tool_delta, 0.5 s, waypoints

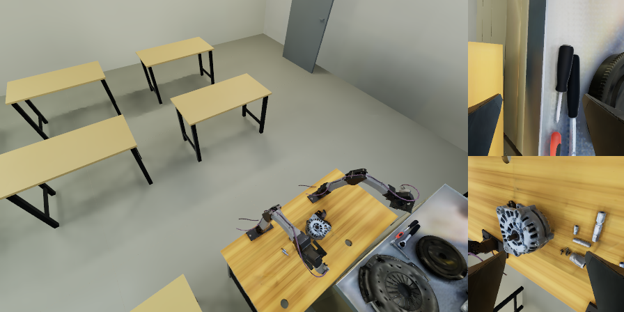R 491 1389 414, 69 73 5, -62 61 -49, 86. L 1254 1469 733, 80 60 6, 48 -58 -66, 86. Camera 1641, 0 76 65, 100 0 0

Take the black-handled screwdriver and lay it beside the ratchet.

R500500500500500500501 L520490453496500498501
